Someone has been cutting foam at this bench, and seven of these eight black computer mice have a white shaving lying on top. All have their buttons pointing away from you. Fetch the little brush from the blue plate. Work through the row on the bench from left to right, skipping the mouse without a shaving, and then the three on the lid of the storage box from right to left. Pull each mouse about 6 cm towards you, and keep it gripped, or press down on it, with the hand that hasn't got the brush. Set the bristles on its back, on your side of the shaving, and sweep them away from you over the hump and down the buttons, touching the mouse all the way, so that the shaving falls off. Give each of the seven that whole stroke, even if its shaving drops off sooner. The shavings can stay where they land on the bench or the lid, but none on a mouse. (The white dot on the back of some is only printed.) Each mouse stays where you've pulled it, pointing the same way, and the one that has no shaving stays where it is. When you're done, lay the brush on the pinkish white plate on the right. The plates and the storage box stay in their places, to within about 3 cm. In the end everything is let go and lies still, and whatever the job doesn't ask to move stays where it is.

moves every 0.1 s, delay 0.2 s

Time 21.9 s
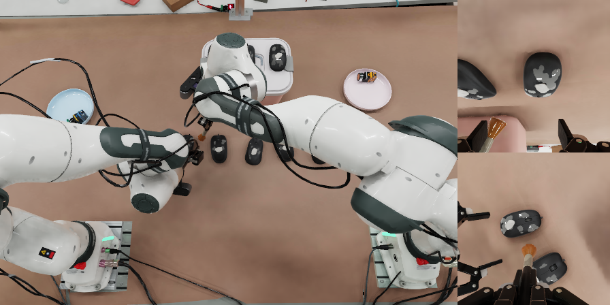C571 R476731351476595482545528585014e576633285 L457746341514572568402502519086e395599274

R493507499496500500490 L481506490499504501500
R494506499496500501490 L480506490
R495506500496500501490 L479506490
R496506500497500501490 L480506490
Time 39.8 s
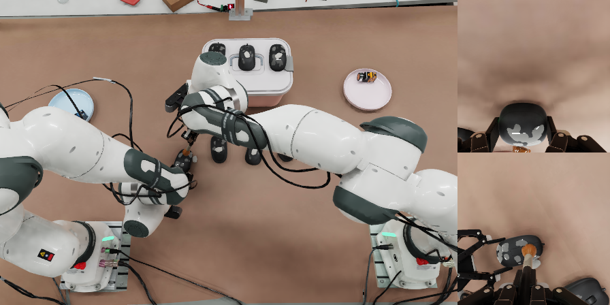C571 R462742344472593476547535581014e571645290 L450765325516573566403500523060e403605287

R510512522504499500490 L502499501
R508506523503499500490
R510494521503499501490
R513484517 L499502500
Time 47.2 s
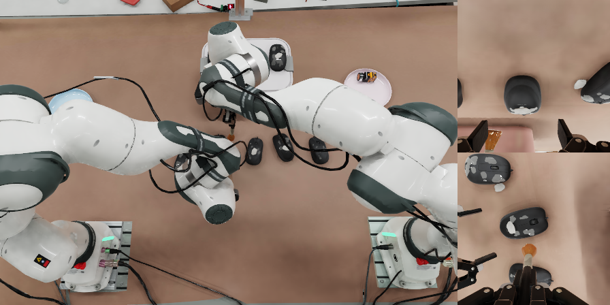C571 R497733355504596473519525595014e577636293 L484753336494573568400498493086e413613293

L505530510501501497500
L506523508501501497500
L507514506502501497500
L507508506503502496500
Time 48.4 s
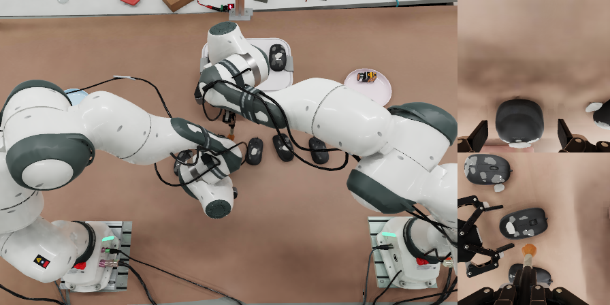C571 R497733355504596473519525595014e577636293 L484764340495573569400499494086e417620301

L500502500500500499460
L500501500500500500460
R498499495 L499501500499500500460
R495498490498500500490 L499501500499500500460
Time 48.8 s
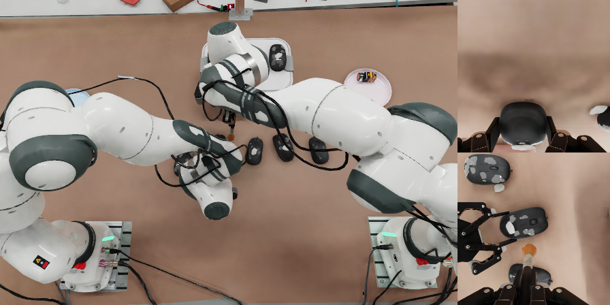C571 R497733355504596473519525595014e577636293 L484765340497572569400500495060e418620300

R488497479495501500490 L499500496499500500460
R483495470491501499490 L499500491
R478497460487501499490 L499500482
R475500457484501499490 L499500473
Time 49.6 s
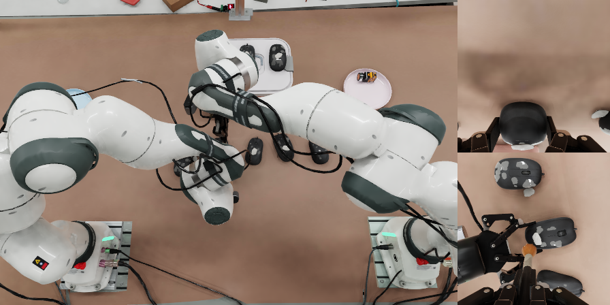C571 R490733341506592460521538590014e575641295 L487765335499572570400502497060e419620299

R482503472490501500490 L488501463499498502490
R490504474493501500490 L487502472499497502490
R498505473495500501490 L486503480498497502490
R501507476496500501490 L486503487498497502490
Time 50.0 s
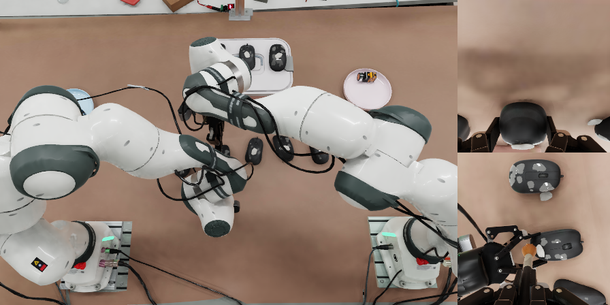C571 R485736334506588453522544587014e573645296 L488765327500571570400502498060e421620297

R502509478496501501490 L486503489498497502490
R501510482497501502490 L486503490498497502490
R501511486497501502490 L486503490498497502490
R500508489497501503490 L486503490498497502490
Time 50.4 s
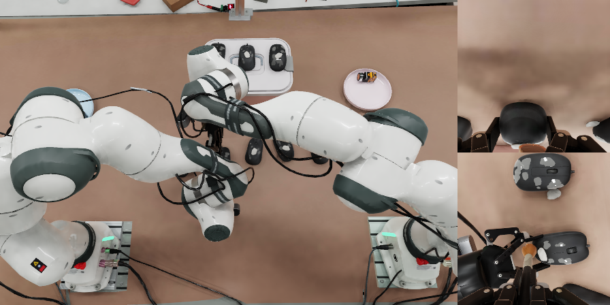C571 R486739330508587452522545586014e572646295 L488765327500571571400502498060e422620296

R500506491498501503490 L486503490498497502490
R501504494498500503490 L487503491498498502490
R502503496 L489503493498498502490
R503501501 L491503494
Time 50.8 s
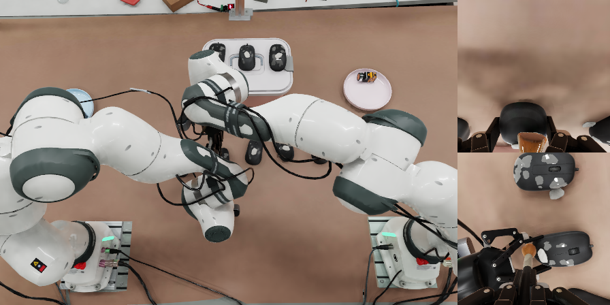C571 R485741328506587451523547585014e572646294 L486765325498571570400501496060e422620296

R503500505 L493503496
R503499512501500502490 L494502496
R503498518502500502490 L494502497
R503499525505499502490 L494502497
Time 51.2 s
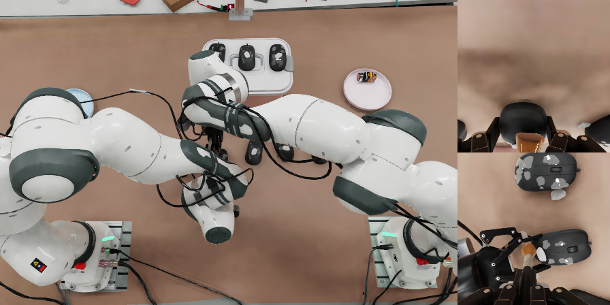C571 R485741328506587451523547585014e572646295 L486765325497571570400501495060e422620296

R503501530508499502490 L494502497
R503506534511499502490 L494502497
R503511534513498501490 L494502497
R504516533515498501490 L494502497
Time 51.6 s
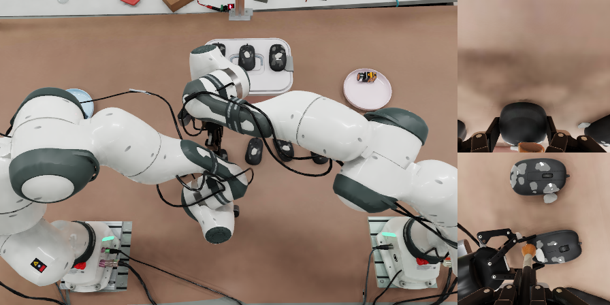C571 R484739334504589454524544587014e573646295 L486765325497571570400501494060e422619296

R505519532515497500490e499496495 L494502497
R505522529514497500490e498499496 L495502497
R505522525511497500490 L496503498
R504519522507498500490 L498503500
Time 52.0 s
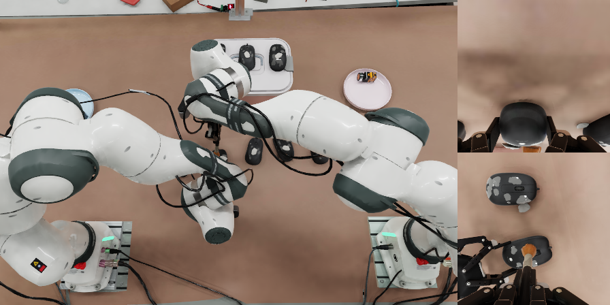C571 R484742345502595467523531592014e572646295 L485765324496571570400501494060e421619296

R504515522505498500490 L499503501
R504508522503498500490 L499503501
R502500523 L500503501
R504491520 L500503501
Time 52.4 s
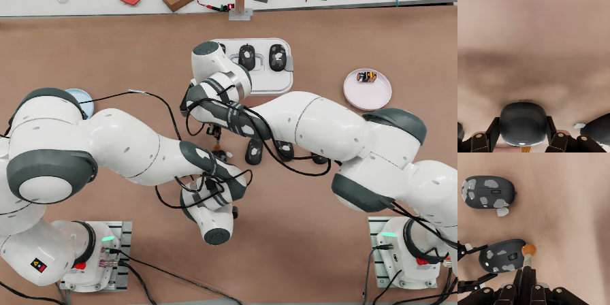C571 R485746351502596473524526594014e572648296 L484765324496572570400500494060e421619296

R507486515 L500503502
R511484509499497499490 L500503502
R511486505499497498490 L500502502
R511486501499497498490 L500502502
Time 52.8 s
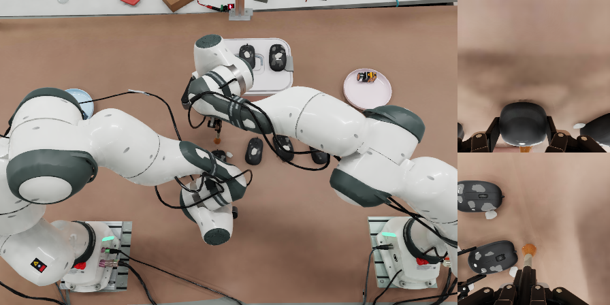C571 R485743357501597475524524594014e573649298 L484765324496572570400500494060e421619296

R510486499499497499490 L500502502
R510486497499497499490 L500502502
R510484496499497499490 L501503502
R511483496498497499490 L501502502
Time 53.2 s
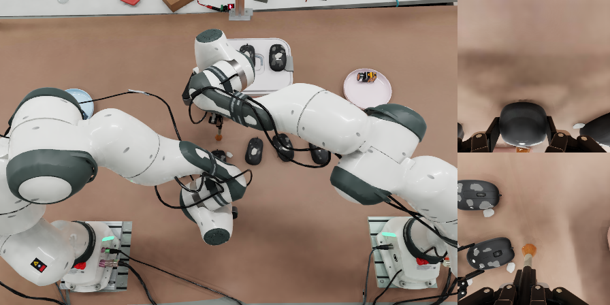C571 R486741359501597475524524594014e573649299 L484765324496572570400500494060e421619296

R512483495498497499490 L501502502
R511486495498497499490 L501502502
R510489494498497499490 L501502502
R510492494498497499490 L501502502
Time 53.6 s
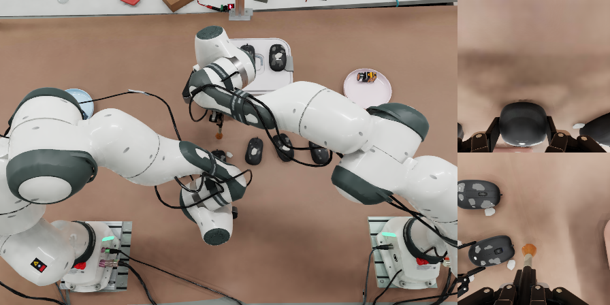C571 R487739359502597475524523594014e574648299 L484765324496572570400500494060e421619296

R509493494498497499490 L501502502
R509493494498497499490 L501502502
R508493495 L501502502
R506495496 L501502502
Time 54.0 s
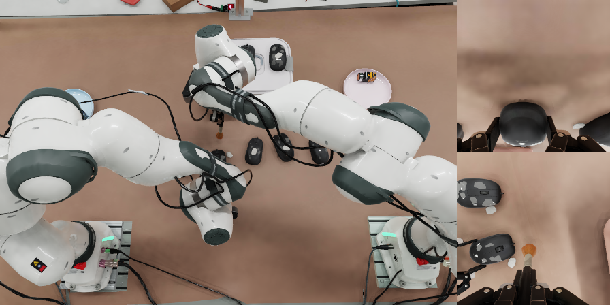C571 R487738359503597475522524594014e574647299 L484765324496572570400500494060e421619296

R504497496 L501502502
R503500497 L501502502
R501501498 L501502502
R499502499 L501502502
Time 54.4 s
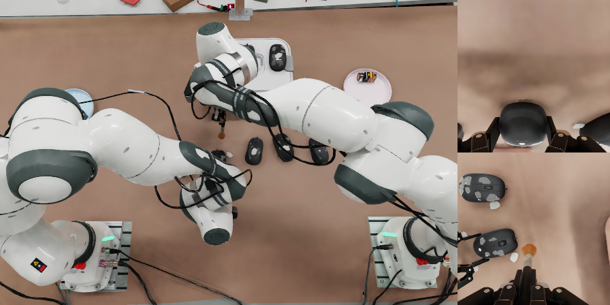C571 R489736358503596473521525594014e575646299 L484765324496572570400500494060e421619296

R498501500 L501502502
R498501501 L501502502
R498501502 L501502502
R499501502 L501502502
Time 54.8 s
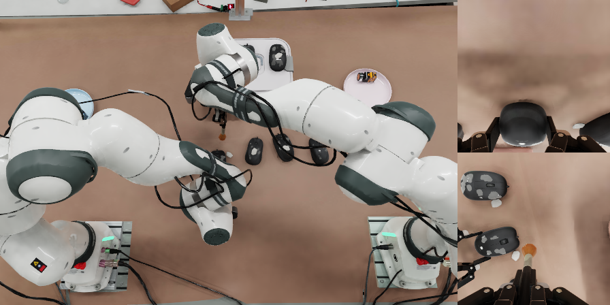C571 R489737357504596473521526594014e575645298 L484765324496572570400500494060e421619296

R499501502 L501502502
R499501502 L501502502
R498501502 L501502502
R498501501 L501502502
R498501501 L501502502
R498501501 L501502502
L501502502
L501502502
L501502502
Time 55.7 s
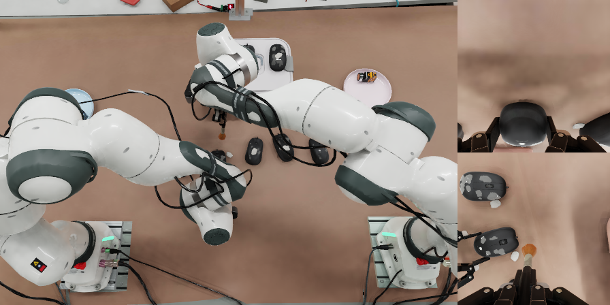C571 R489736358503596474521525594014e575645298 L484765324496572570400500494060e421619296

R503498499 L501502502499501500526
R506494499 L501502502499501500526
R516488497 L501495502499501500526
R524482494 L503486502499501500522
R537480490500499499490 L511467507501501499509
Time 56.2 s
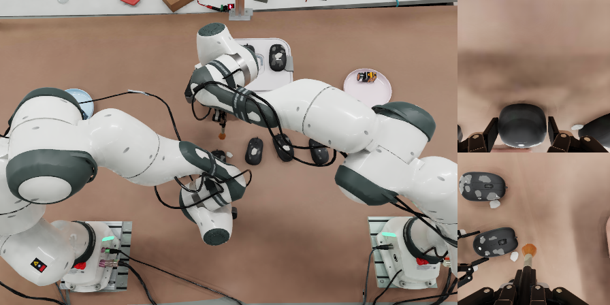C571 R490736358503597474522524595014e575643297 L482766322495573568400499494077e421619296

R546480486 L517451509503503498500
R539485485 L519450511504504498500
R543490483498499499490 L525450514505507498500
R546494483499498499490 L530454515505508499500
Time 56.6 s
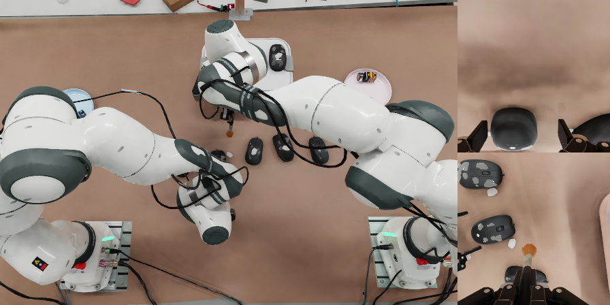C571 R499732358505597476522523595014e578635294 L482763320494575565400499492086e418616294

R540496486 L529463515505508499500
R540497485499498499490 L539471518504510499500
R540496485 L550477521504511499500
R537495487 L555480522504512499500
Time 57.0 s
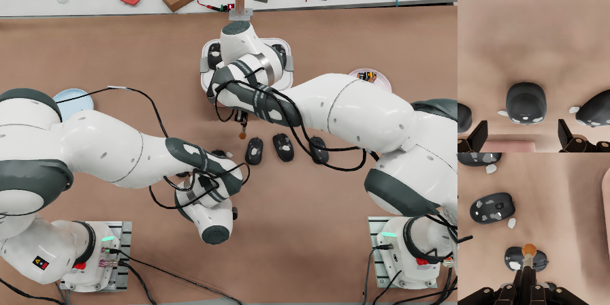C571 R510732355507597475522522595014e583627290 L485756321497574567400499497086e415612291

R535496488 L563483525504513498500
R532496488499499500490 L565487525504514498500
R528497489 L563491525503513498500
R520496491 L554493523503511498500
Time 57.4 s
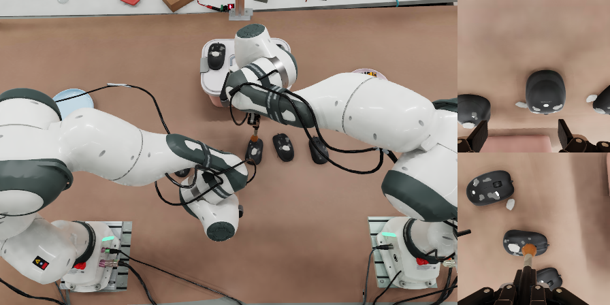C571 R520732353509596475522523595014e588621288 L495752324503575567400499506086e416613291

R516497493e517486497 L550493522504509498500
R514497494 L547492521505509498500
R512497494 L545490520505509498500
R511497494 L543489519505508498500
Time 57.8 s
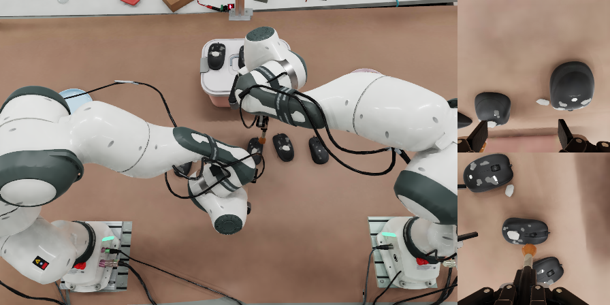C571 R526733352510596475522522595014e591618286 L502754327507576565401499511086e418616295

R509496495 L540489519505508498500
R506495496 L537488518506507498500
R506495497 L535489518506507498500
R506495497500498502490 L535488518506507498500
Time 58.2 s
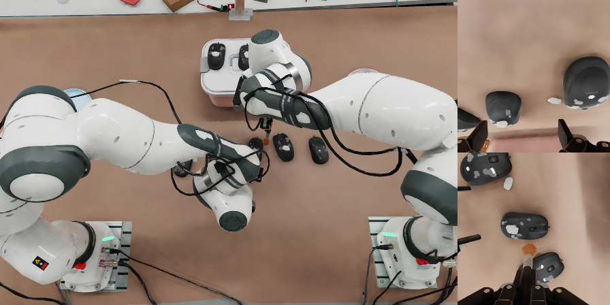C571 R529734351510596475522522595014e592616286 L507754328509576565401499514086e419618296

R506496497 L536488518506507498500
R506496497 L535488518506506498500
R504495496 L533488517505506498500
R502494497 L530488517505505498500
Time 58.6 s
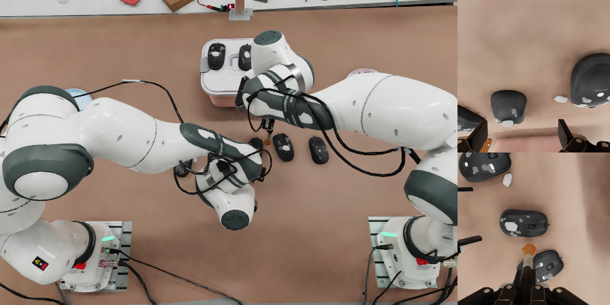C571 R530735351510596476521522595014e593616286 L509754328510576565401500515086e420619297

R501493497 L528488516506505498500
R500493498 L527488516506505498500
R500493498 L526488516506505498500
R500494498 L526488516506505498500
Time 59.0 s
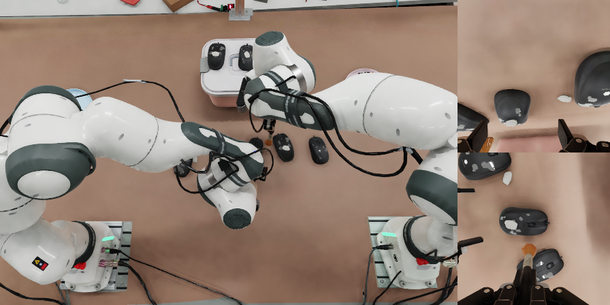C571 R531735350510596476521522595014e594615286 L510754328510576564401500516086e420620297

R501496499 L523489514505504499500
R501498500 L516493509503502499500
L509496506
L503498503
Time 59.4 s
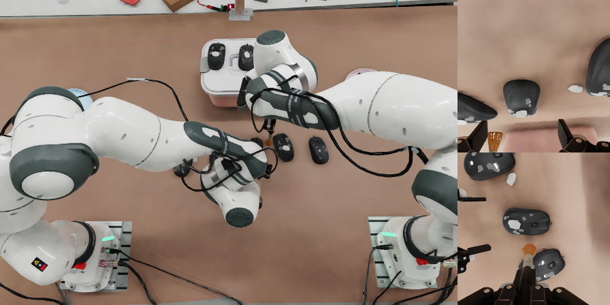C571 R531733350509597475520522595014e595614285 L516751332514573567402500520086e421620297

hold
L498499500
L498499499
L498499499
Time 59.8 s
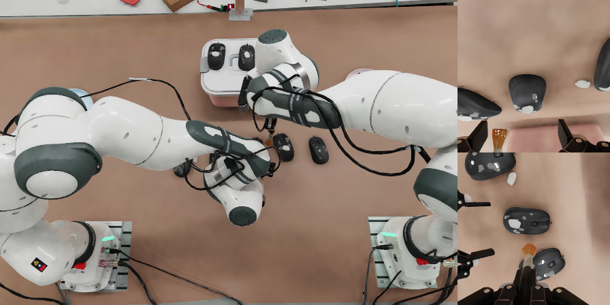C571 R531733350509596475520523595014e596614286 L517751333514573567402500520086e422621298

L498499499
L498499499
L498499499
L498499499
L498499499
L498499499
L498505501500501500500
L498510502
L498521506500502500500
L497531509500502500500
L498535510
L501536509
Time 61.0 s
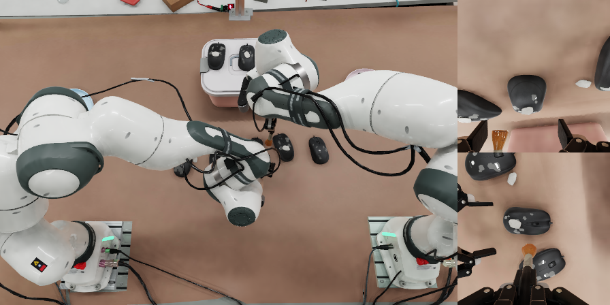C571 R531733350509596475520523595014e595614286 L517754334515572568403499523086e423623299

L505529507
L508522506
L509514504
L509509503
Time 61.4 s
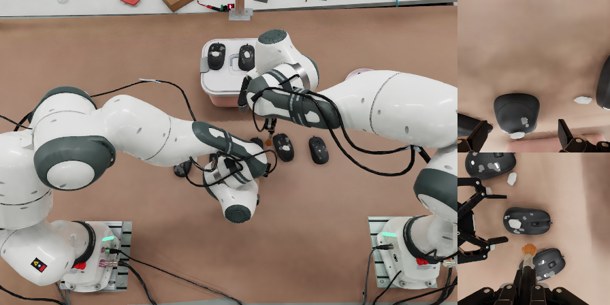C571 R531733350509596475520523595014e595614286 L515762336514572568403498523086e425627302

L508506502
L506504502
L505504502
L505504502
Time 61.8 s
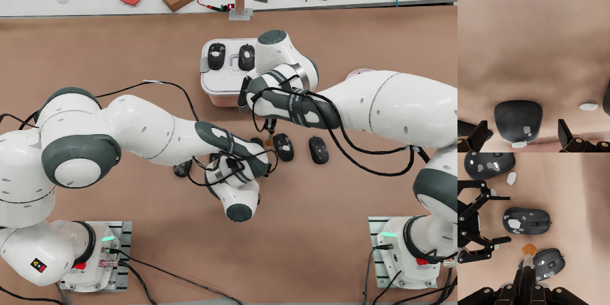C571 R531733350509596475520523595014e595614286 L516764337515572567403498523086e426629303

L505504502
L504504501
L504504500499500499460
L503504500499501499460
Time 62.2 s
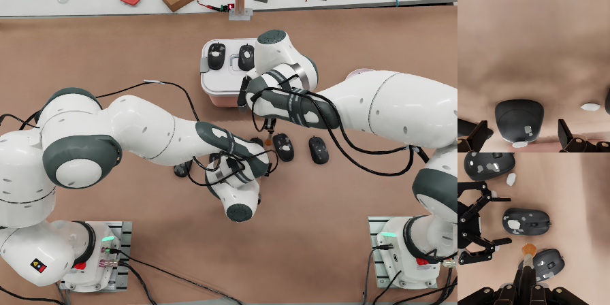C571 R530733350509597475520522595014e595614286 L516764337515572568403499522086e426629303

L501502500499501499460
L500501500500500500460
R497499494498501500490 L499500500500500500460
R494498490 L499500500500500500460
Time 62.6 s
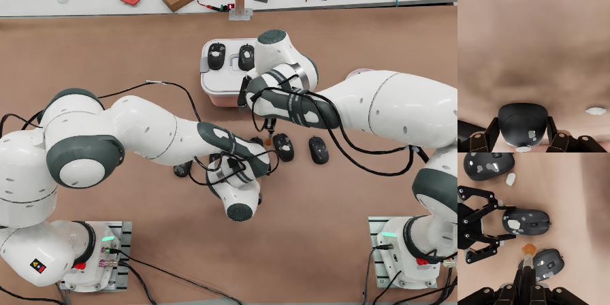C571 R531733350509597475520522595014e595614286 L517765337516572567403500523061e427630303

R487497481494501501490 L499500495500500500460
R481496472490501501490 L499499491
R473498463486502502490 L499499481
R469500460483503503490 L498499472
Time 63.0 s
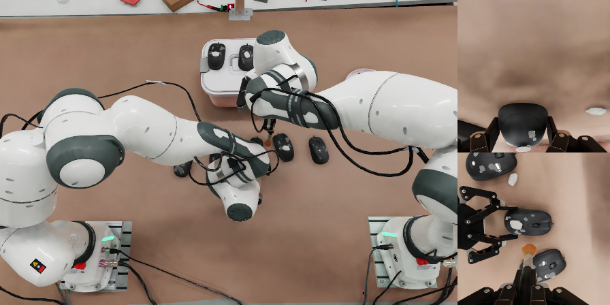C571 R529733347509596473519525595014e594615286 L517765337516572567403501523061e427630303

R469504462484503504490 L496499464
R472506465484503504490 L493499460
R477506471487502503490 L489500462
R480503475489502503490 L487501467499498503490
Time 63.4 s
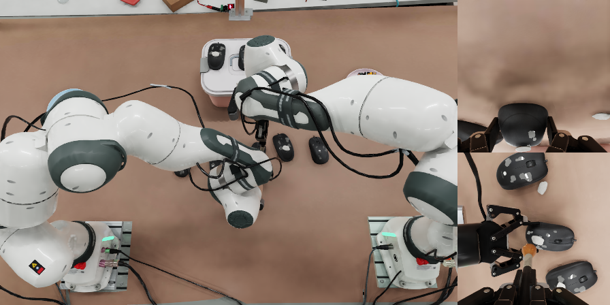C571 R521734336507591460521538590014e591617286 L520765330519571567403502525061e429630301

R486502475492501503490 L485502477499497503490
R492501474494501503490 L484502486499497503490
R495503476495501502490 L483502491499497503490
R496507478496502502490 L483502493498497503490
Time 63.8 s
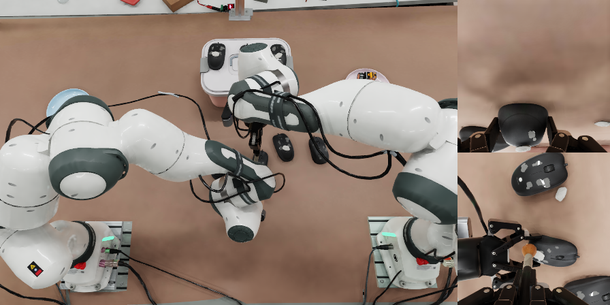C571 R517736330506589455520543588014e589619287 L521765323520571568403502526061e431630298

R497510482497502502490 L483502493498497503490
R497513486497502502490 L483502493498497503490
R496512490498502503490 L484502494498497503490
R496510492498502503490 L486502495499498503490
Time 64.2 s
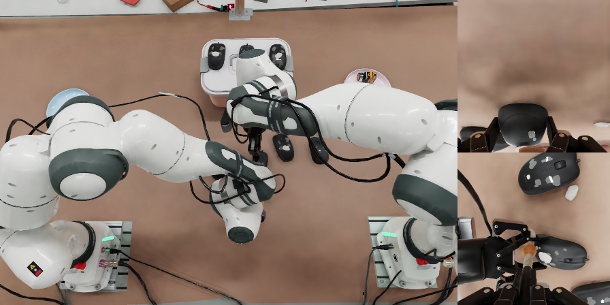C571 R518738326507588453520545587014e588620287 L520765323519571568403502525061e431630298

R496506494499502503490 L488502497
R498504496499501503490 L491502499
R499504501499501503490 L493502500
R501503505 L496502500
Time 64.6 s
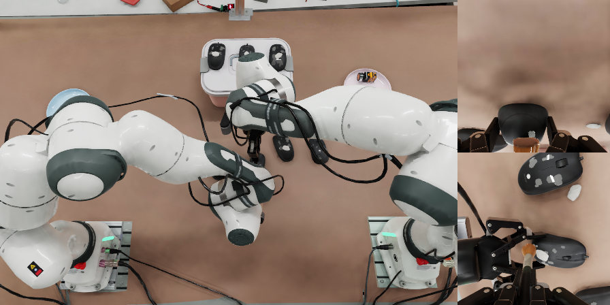C571 R517740326506587452521546586014e588620287 L518765321517572568403501523061e430629298

R502503511501501502490 L497502501
R503502517502501502490 L498502501
R504503523505501501490 L499502501
R505504528507500500490 L499502500
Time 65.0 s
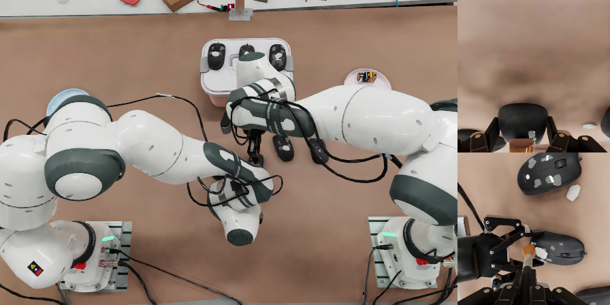C571 R517740327506588452521546586014e588620287 L517765321516572568403500523061e430628298

R506509531510500499490 L500502500
R506513533513500498490e500501503 L500502500
R507517532514500498490e499501501 L500502500
R508520530514500497490 L500502500
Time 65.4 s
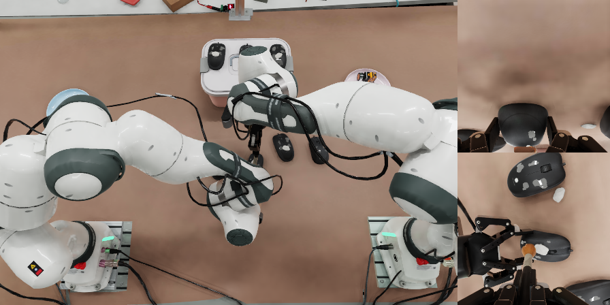C571 R518739334506591458522540589014e588620287 L517765321516572568403500522061e430628298

R510522525512500497490 L500502500
R511523523510501497490 L501502500
R512521522508501498490 L501502500
R511516521505501498490 L501502501
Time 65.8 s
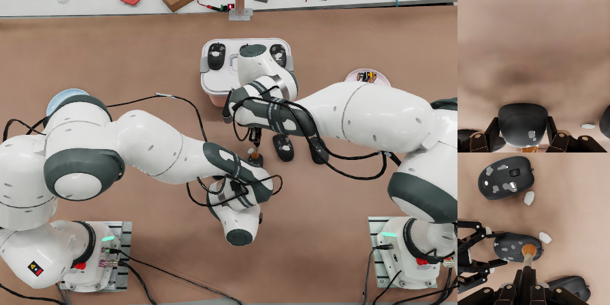C571 R519743343508595470522527594014e587621288 L517765321516572568403500523061e430628298

R510507519503501498490 L501502501
R508498519 L502502501
R507488516 L502502501
R508483512 L502502501
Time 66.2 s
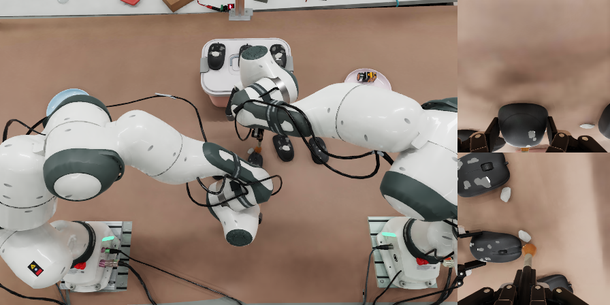C571 R522747349510596475523523595014e586623289 L516765321516572568403500522061e430628298

R509481506 L503502501
R509482501 L503502501
R508482497 L503502501
R507481494 L503502501
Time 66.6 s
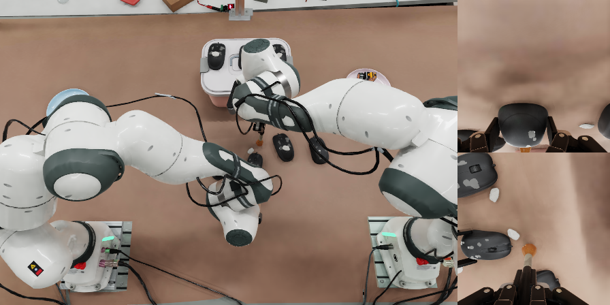C571 R524744354510597477524520595014e586623289 L516765321516572568403500522061e430628298

R507480493 L503502501
R507479492 L503502501
R508479492 L503502501
R508481492 L503502501
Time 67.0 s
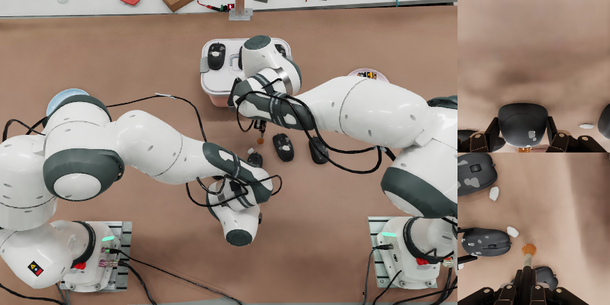C571 R524742355510597477524520595014e587622289 L516765321516572568403500522061e430628298

R507484492 L503502501
R507488492 L503502501
R506490491 L503502501
R506491491 L503502501
